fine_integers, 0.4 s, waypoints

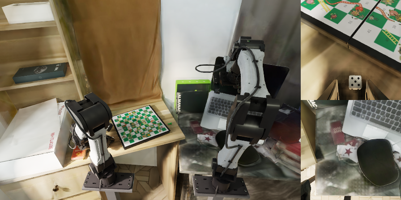R 272 -274 298, 44 0 -90, -1 -100 0, 98. L 229 282 14, 71 -37 -60, -46 -89 1, 32. Camera -407 3 714, 82 7 -57, 7 -100 -3
27195,-27407,29842,-30594,211,-7131,9820,22866,28164,1361,25525,-6122,12798,3162

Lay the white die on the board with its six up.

27208,-27408,29863,-30592,208,-7147,9820,23018,27893,1484,25475,-6103,12666,3156
